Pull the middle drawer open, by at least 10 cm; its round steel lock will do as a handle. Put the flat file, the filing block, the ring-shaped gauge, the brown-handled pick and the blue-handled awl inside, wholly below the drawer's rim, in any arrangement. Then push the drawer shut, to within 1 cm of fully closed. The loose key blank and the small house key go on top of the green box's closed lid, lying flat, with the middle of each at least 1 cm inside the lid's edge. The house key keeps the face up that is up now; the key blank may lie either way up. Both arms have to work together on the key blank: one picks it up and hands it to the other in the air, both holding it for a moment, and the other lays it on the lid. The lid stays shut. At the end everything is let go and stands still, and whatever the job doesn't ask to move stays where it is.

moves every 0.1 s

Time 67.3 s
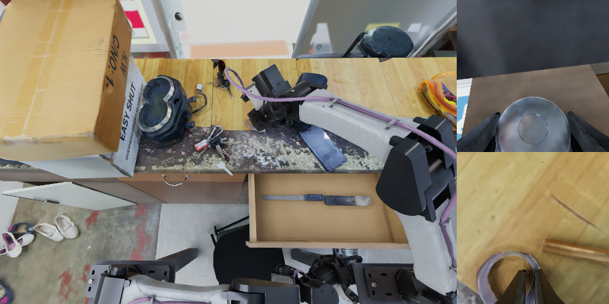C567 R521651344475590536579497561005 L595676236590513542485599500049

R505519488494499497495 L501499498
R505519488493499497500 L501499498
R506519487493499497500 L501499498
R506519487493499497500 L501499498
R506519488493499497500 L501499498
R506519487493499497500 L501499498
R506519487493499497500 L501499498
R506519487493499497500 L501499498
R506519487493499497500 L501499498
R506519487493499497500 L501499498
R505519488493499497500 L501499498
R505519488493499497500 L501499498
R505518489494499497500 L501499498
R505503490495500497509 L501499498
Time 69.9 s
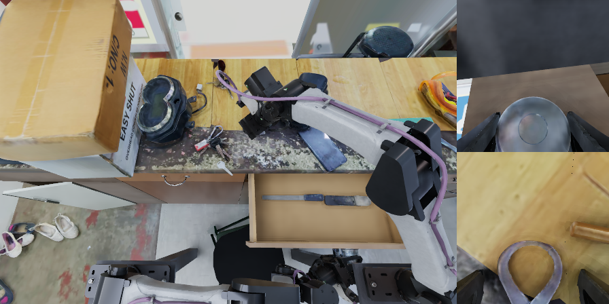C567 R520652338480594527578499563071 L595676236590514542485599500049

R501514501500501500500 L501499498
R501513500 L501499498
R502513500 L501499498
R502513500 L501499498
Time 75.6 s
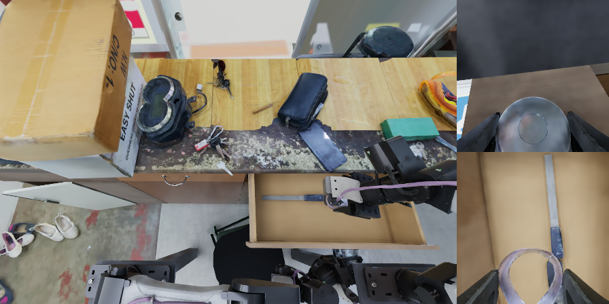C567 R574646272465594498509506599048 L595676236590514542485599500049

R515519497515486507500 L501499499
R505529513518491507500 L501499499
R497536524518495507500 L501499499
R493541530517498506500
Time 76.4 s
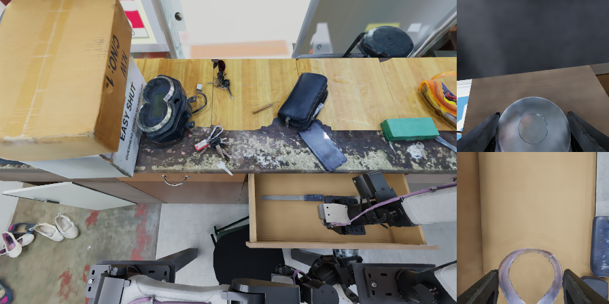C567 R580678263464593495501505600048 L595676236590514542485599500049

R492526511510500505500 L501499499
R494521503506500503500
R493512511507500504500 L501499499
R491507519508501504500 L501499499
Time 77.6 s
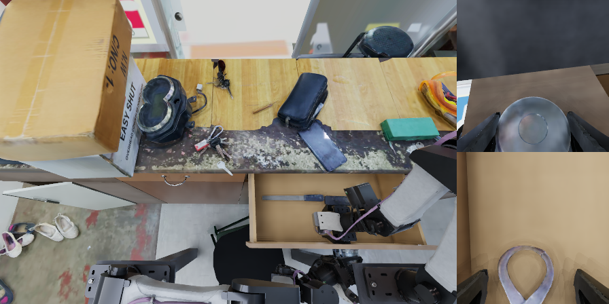C567 R580690259464593496501504600065 L595676236590514542485599500049

R494495516505500503500
R494495516505500503500
R494495515505500503500
R494495515505501503500
R494495515505501502500
R494495515505500502500
R494495515505500502500
R495495515505501502500
R495495515505501502500
R495495515505501503500
R495495516505501502500 L501499499
R495495515505501502500
R495495515505500502500
R495495515505501502500
R495495515505501502500
R495495515505501502500
R495495515505500502500
R495495515505500502500
R495495515505500502500
R495495515505500502500
R495495515505500502500
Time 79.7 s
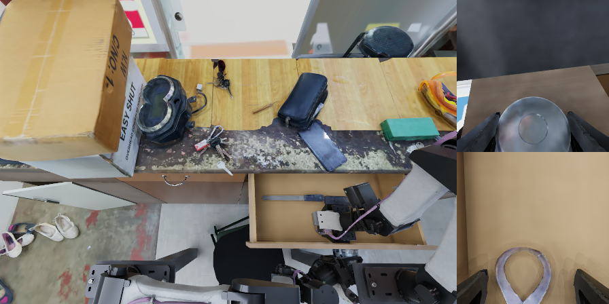C567 R580690260463593497501503600065 L595676236590514542485599500049

R495496514504500502500
R497497510503500502500
R498498504
hold
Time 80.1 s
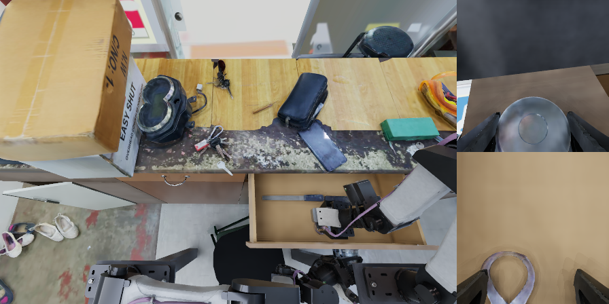C567 R579689263463593500501500600065 L595676236590514542485599500049

hold
R502486495495500500500
R504474490490500500500
R504458493490500499500
R505451492489500499500
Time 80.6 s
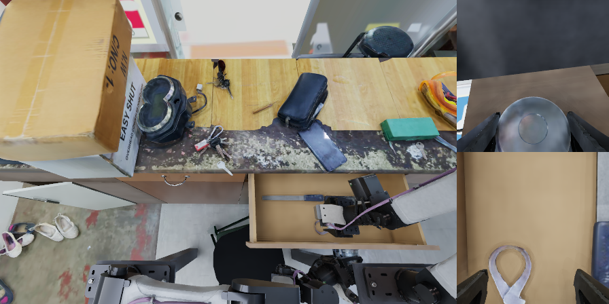C567 R579680265462592499501502600065 L595676236590514542485599500049

R506446487489500498500
R507444481488500497500
R508442475488499497500
R509440475488499496500
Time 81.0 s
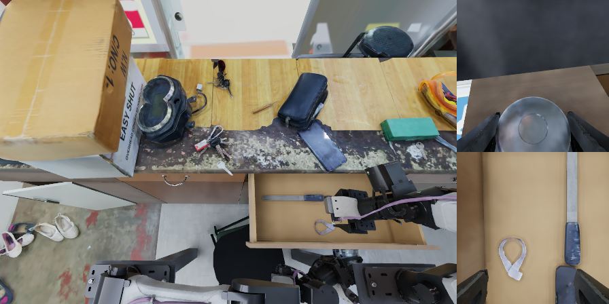C567 R578662267461592500501501600065 L595676236590514542485599500049

R518442486490500496500
R526444497493501495500
R545459513495506493496
R559473523496508491500
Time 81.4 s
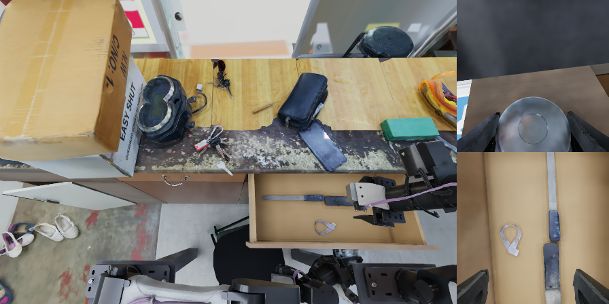C567 R587642273463593503508500600063 L595676236590514542485599500049

R573487529494513489494
R579494531492515488500
R581497531492516488494
R581497532492516489500
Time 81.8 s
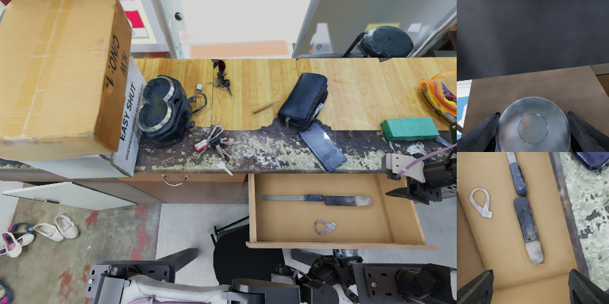C567 R608639285471596506528503596057 L595676236590514542485599500049

R581497531491517489494
R581497531490517489500
R580497529490518490494
R579498527489519490500
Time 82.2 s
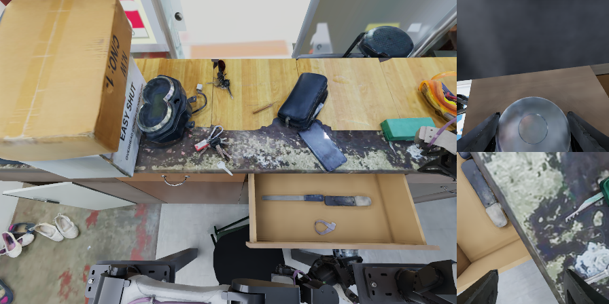C567 R638637301484598507549502587048 L595676236590514542485599500049

R578498524488520491495
R576499523487521492500
R572500522488520493495
R568501520489519493500
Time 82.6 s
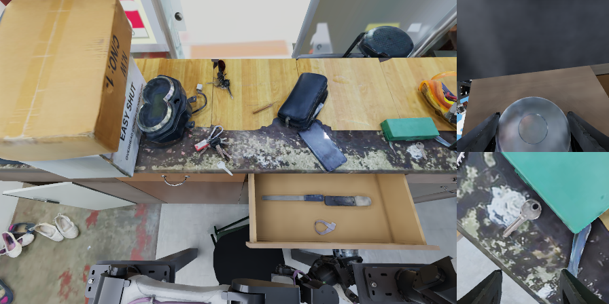C567 R664635315494600506566500575042 L595676236590514542485599500049

R554511518493514494500
R543521517497510494500
R520529502495505498500
R508530493493503500500
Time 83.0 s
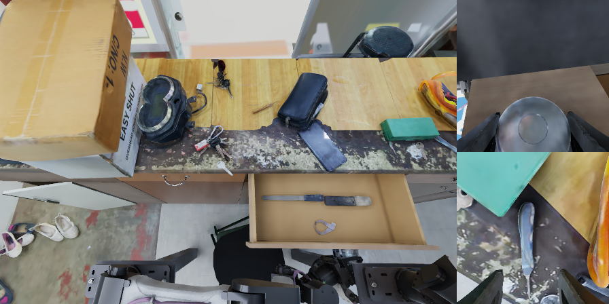C567 R675639322499600505573497569042 L595676235590514542485599500049

R504522491494502500500
R504517492495502499500
R505514494496502499500
R505512495496501499500
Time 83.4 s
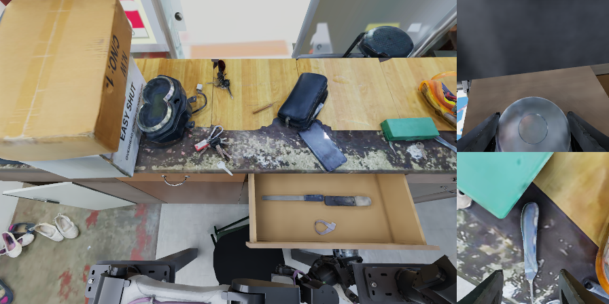C567 R675641321499600504573498568041 L595676235590514542485599500049

R505511495497501499500
R505511495496501499500
R504511494496501499500
R504511494496501500500
R504511494496501500500
R504511494496501500500
R504511494496501500500
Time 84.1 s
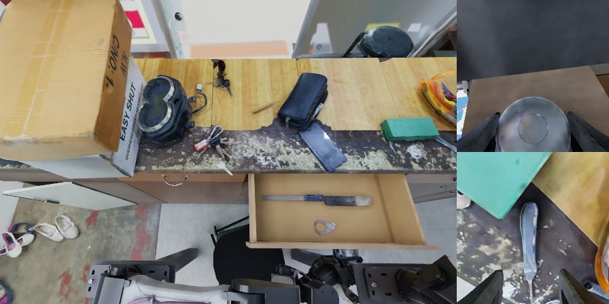C567 R675641321499600504573498568042 L595676235590514542485599500049

R504511494496501500500
R504510495497501499500
R504506496
R503502498
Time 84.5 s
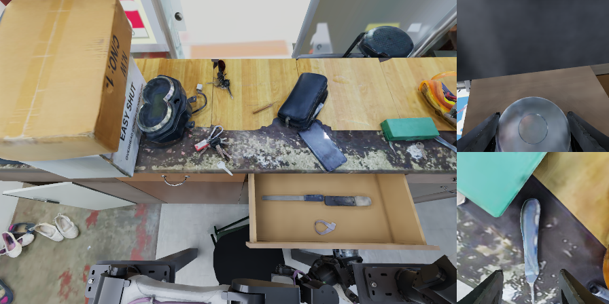C567 R676643320499600501573500568041 L595676235590514542485599500049

R501501499
hold
hold
R500507503
R499513507502500498500
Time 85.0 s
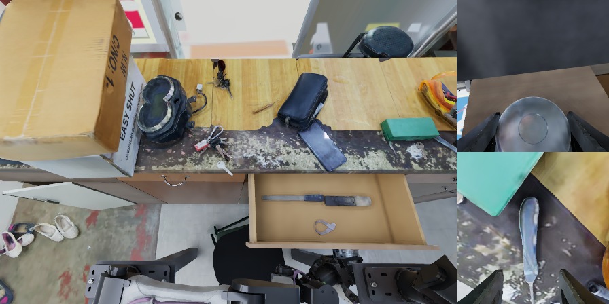C567 R676643320499600501573500568041 L595676235590514542485599500049

R497519505500500499500
R495524501499500501500
R498521501
R498519501
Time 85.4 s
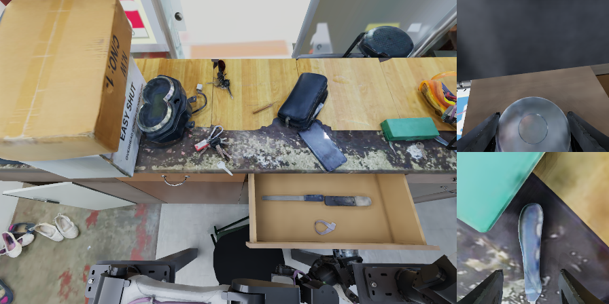C567 R676650319499600500574501567041 L595676235590514542485599500049

R498518501
R497517501499500500500
R497513501
R498510502
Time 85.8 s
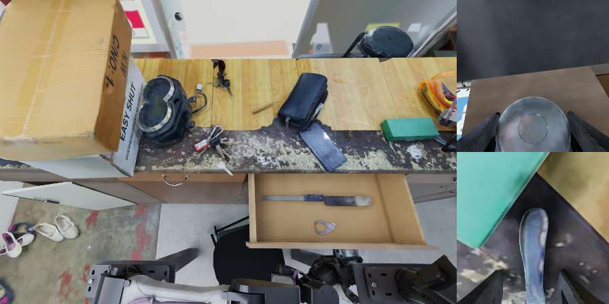C567 R676652319499600500574501567041 L595676235590514542485599500049

R498510502499499500460
R498510502499499500460
R496509499498499501482
R495509498498499502485
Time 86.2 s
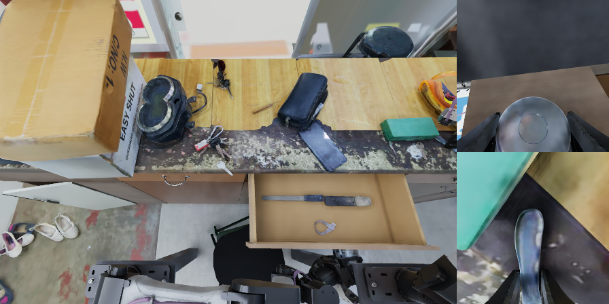C567 R676652320500600501574499567016 L595676235590514542484599499049

R495509498498499502485
R495510498498499502485
R495510498
R495509498
R495510498
R495509498
R495509498
R495510498
R495509498
R495510498
R496487494
R496464489499500502490
R496446487501497500490
R498429490506494497490
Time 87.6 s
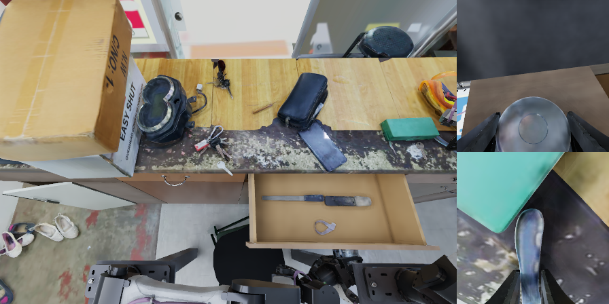C567 R675648317497600498574503567016 L595676235590515542484599499049

R485435486509488494490
R469451481510482494490
R445477467506477497490
R434495464504473498490
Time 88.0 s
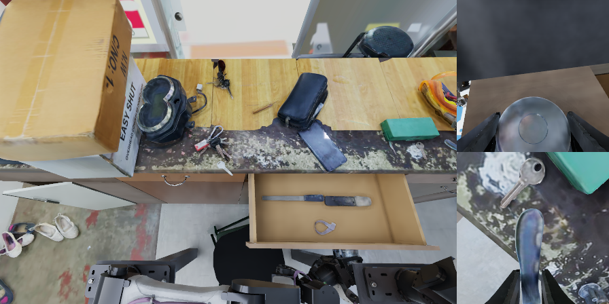C567 R664637305499600500564500577016 L595676235590515542484599499049

R426502464504471499490
R426501464505471498490
R429497465506473498490
R430496464506474499490
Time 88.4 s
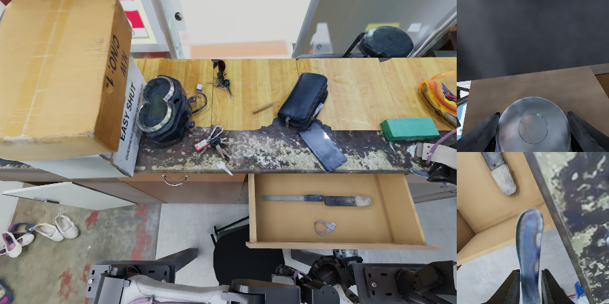C567 R640640290497600497543504590016 L595676235590515542484599499049

R430498464506475499490
R429500462505477499490
R435508471507479500490
R442515480509481500490
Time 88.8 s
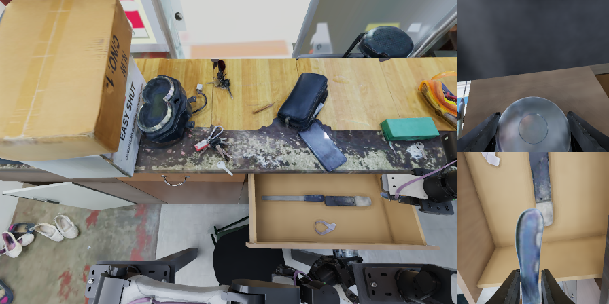C567 R616641275499600499515502599016 L595676235590515542484599499049

R459530495511487500490
R469540507513490501490
R484549516513496501490
R491554521512498502490
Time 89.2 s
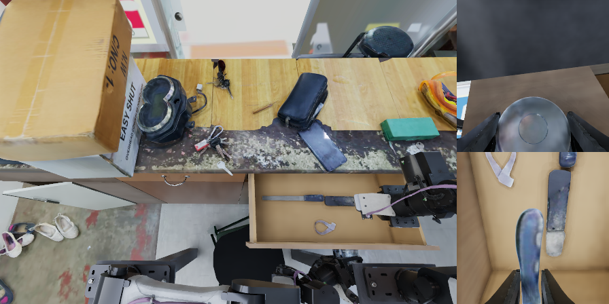C567 R605657269499600501501499600016 L595676235590515542484599499049

R494555523511499502490
R495554525512499502490
R495550520511499502490
R495548514510499502490
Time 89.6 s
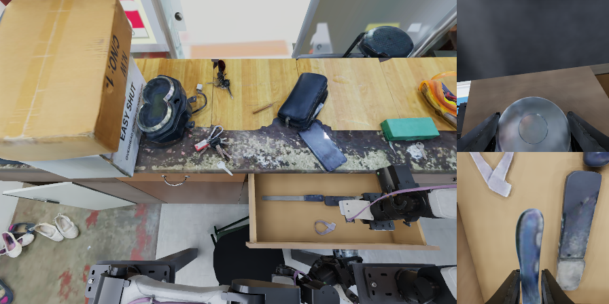C567 R605677267499600499501501600016 L595676235590515542484599499049

R496538503506499501490
R497530495502499501490
R496518501503499501490
R496512506504499501490
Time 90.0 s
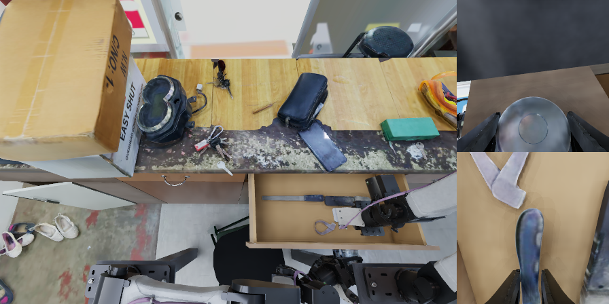C567 R605687263499600497501503600016 L595676235590515542484599499049

R496509509504499501490
R497509507503500501490
R497506506503500501519
R497502506503499501519
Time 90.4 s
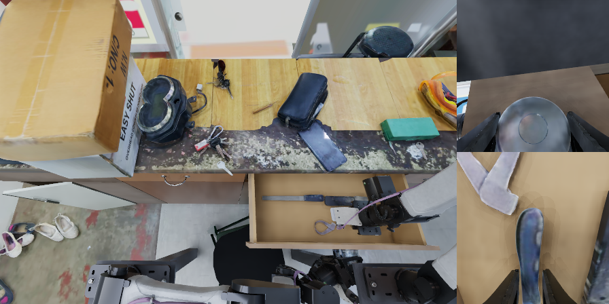C567 R605690264499600498501502600017 L595676235590515542484599499049

R497499506503499501516
R497499504
R497499503
R497499503
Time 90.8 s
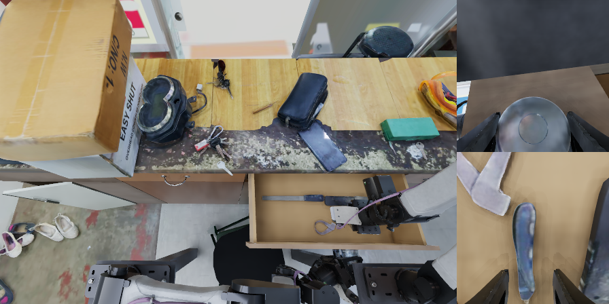C567 R605690265499600500501500600033 L595676235590515542484599499049

R497499503
R497499502
R497499502
R497499503
R498499503
R498499502
R498499501
R498499502
R498499502
R498499502
R498499502
R498499503
R498499502
R498499502
R498499502
R498499502
R498499501
R498499501
R498499502
R498499502
R498499502
R498499501
R498499502
R498499502
R498499502
R500487493495500501500
R501474484490501501500
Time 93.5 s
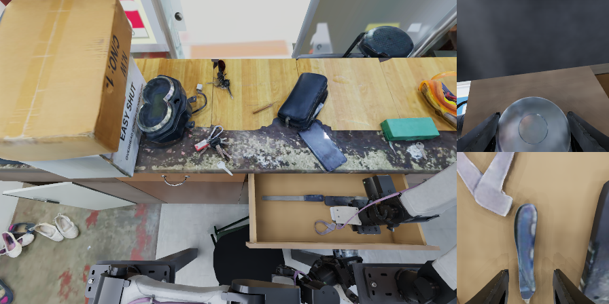C567 R605688265499600499501501600033 L595676235590515542484599499049

R501456485490501501500
R500446484490500500500
R501441483490500500500
R501440479489500500500
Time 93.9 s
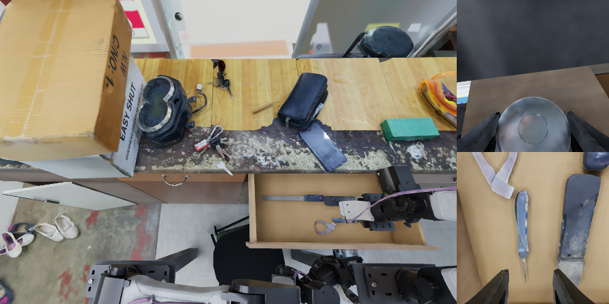C567 R604674267499600500501500600033 L595676235590515542484599499049

R502438475488501500500
R502436475488501500500
R507437489492508500500
R512439503496514500500
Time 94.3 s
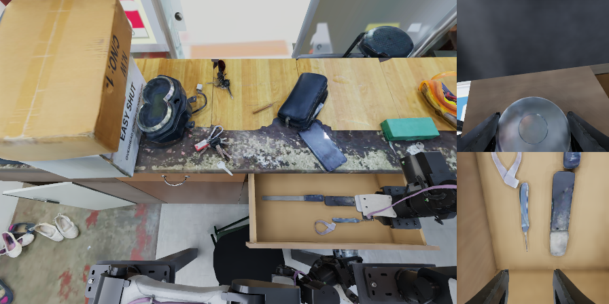C567 R605651269499600500504500600033 L595676235590515542484599499049

R526453520498528500500
R536465532500539501500
R547480538498549501500
R550488541497554501500
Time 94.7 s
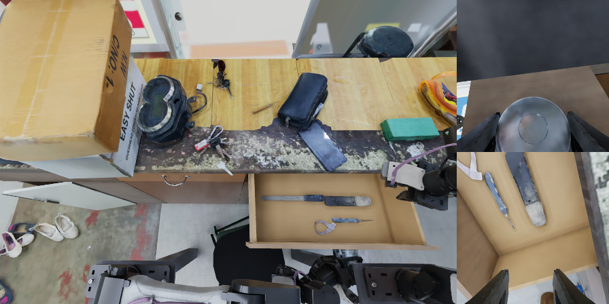C567 R616640280499600502536498593033 L595676235590515542484599499049

R551492543497556501500
R552491543497557501500
R553491543497558500500
R553491542496558500500
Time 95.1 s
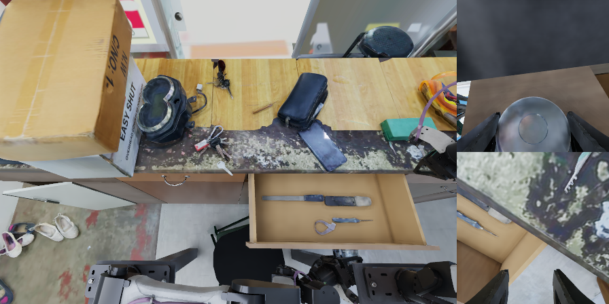C567 R636638298499600501585500553033 L595676235590515542484599499049

R550492542497554500500
R549492541498550500500
R539503532500536499500
R530513525502523498500
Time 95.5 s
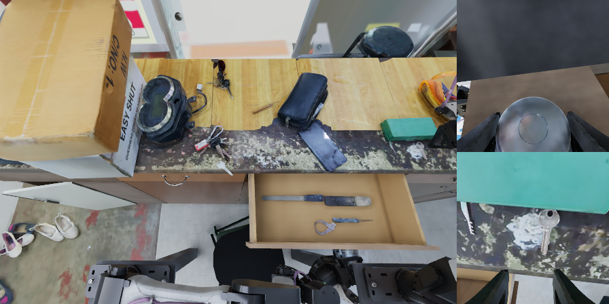C567 R651637313500600502599500512033 L595676235590515542484599499049

R514520507499512499500
R507521500498506500500
R506513499499503499500
R506508498
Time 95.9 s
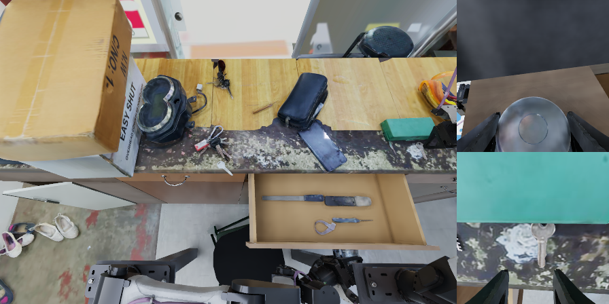C567 R652642314500600501600500506033 L595676235590515542484599499049

R506506499
R506505499
R506505498
R506505498
R506505498
R506505498
R505505498
R505504498
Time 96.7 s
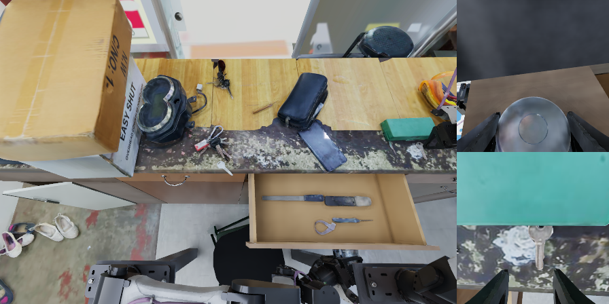C567 R652643314500600501600500505033 L595676235590515542484599499049

R503502498
R502501499
R502501499
R502501499
R502501499
R502501499
R501501499
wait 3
R504507500501501500500
R508512502502501499500
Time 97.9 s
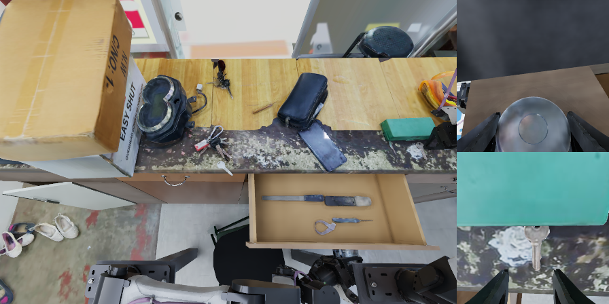C567 R653643314500600501600500504033 L595676235590515542484599499049

R506518500501501500500
R502520498499500500500
R500518499
R500515501
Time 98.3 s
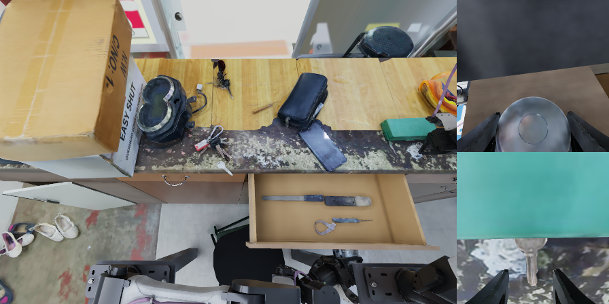C567 R654650312500600499600500503033 L595676235590515542484599499049

R500512502
R499512501500499500500
R499508500
R498506500
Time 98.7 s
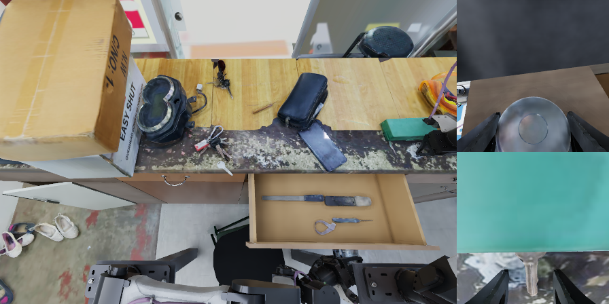C567 R654652312500600499600500503033 L595676235590515542484599499049

R498506499499499501495
R498506499499499501495
R498506499499499501490
R497506500500499501490
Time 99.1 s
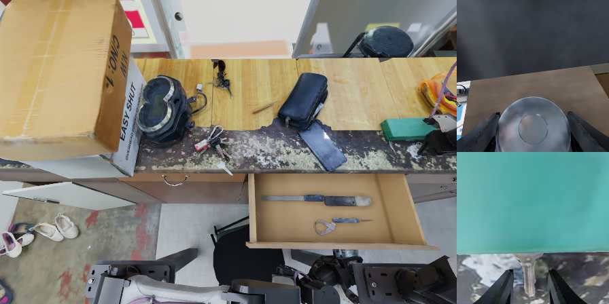C567 R655652312501600499600499503023 L595676235590515542484599499049

R497506500500499501490
R497506499499499501490
R497506498499499501491
R497506498499499501493
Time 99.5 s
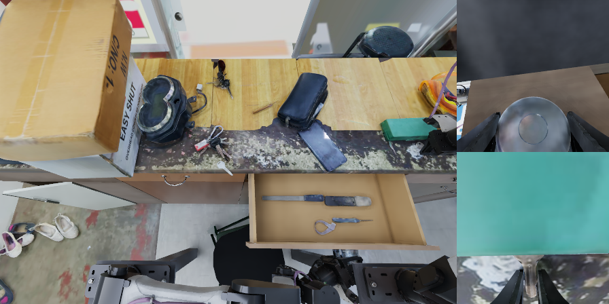C567 R655652312501600500600499503011 L595676235590515542484599499049

R497506498499499501495
R497506497499499501495
R497506497498499501495
R497506497498499501495
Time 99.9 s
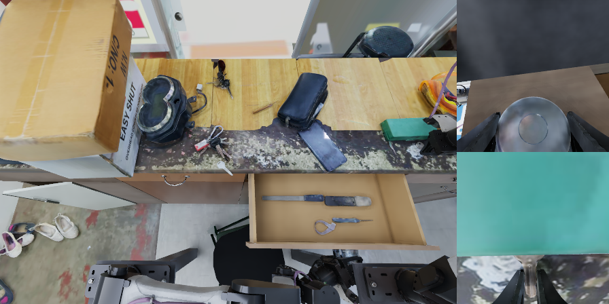C567 R655652312501600500600499503009 L595676235590515542484599499049

R497506497499499501505
R497506498
R497506498
R497506497
R497506497
R497506497
R497506497
R497506497
R496487493498500501500
R495468488
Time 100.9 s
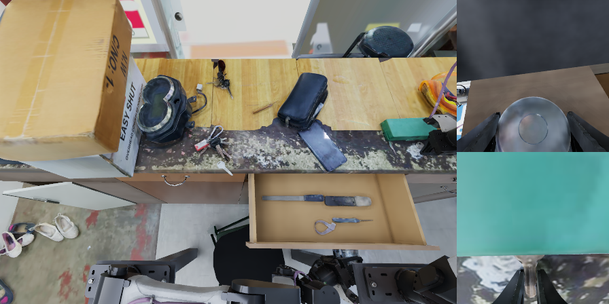C567 R655652312501600500600499503009 L595676235590515542484599499049

R495448486498495501500
R495428486499489501500
R501429506504473500500
R503442521505459500500
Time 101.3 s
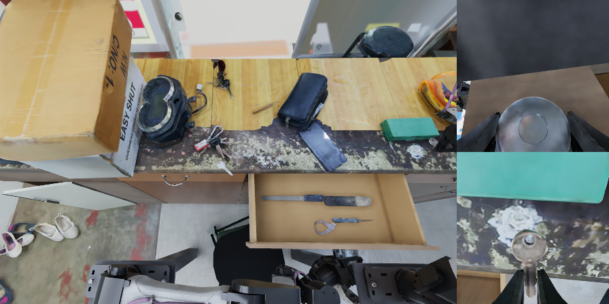C567 R655638312500600499599500515009 L595676235590515542484599499049

R500466527502448501500
R496485528498443503500
R492499527495442505500
R490501527495443505500
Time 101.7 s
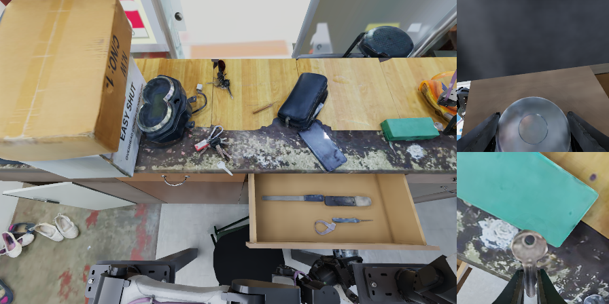C567 R658634322501600500583499555009 L595676235590515542484599499049

R493500530500455502500
R497500533504466500500
R494507518503479501500
R492514506500488502500
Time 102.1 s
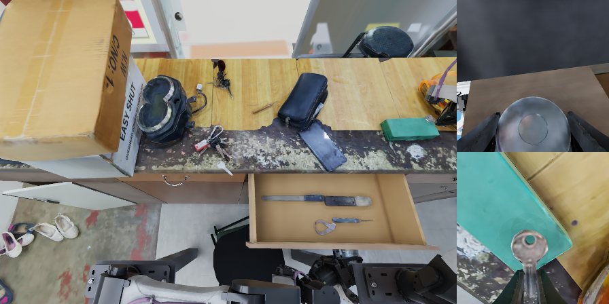C567 R659637332501600502559498581009 L595676235590515542484599499049

R490514498499494503500
R492510501500496502500
R493507504501496502500
R493506505502497502500
